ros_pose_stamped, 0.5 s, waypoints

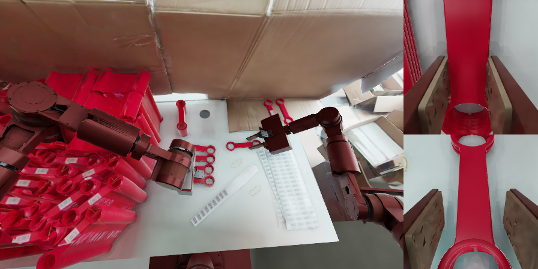R 494 -214 24, -6 76 -64, 100 8 -1, 35. L 343 42 30, 0 0 -100, -100 6 0, 19. Base. Head 0 62. Camera 179 -1 688, 47 -1 -88, 0 -100 1
right_pose: {position: {x: 0.4945, y: -0.2137, z: 0.0238}, orientation: {x: -0.616, y: -0.665, z: -0.286, w: 0.312}}
right_gripper: {position: 0.0345}
left_pose: {position: {x: 0.3425, y: 0.0424, z: 0.0301}, orientation: {x: 0.685, y: -0.728, z: -0.001, w: 0.000}}
left_gripper: {position: 0.0195}
base: {forward: 0.0000, left: 0.0000, turn_left: 0.000}
head: {pan: 0.000, tilt: 1.081}

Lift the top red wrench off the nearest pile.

right_pose: {position: {x: 0.4924, y: -0.2158, z: 0.0567}, orientation: {x: -0.616, y: -0.665, z: -0.285, w: 0.312}}
right_gripper: {position: 0.0340}
left_pose: {position: {x: 0.3416, y: 0.0354, z: 0.0566}, orientation: {x: 0.687, y: -0.726, z: -0.003, w: 0.002}}
left_gripper: {position: 0.0000}
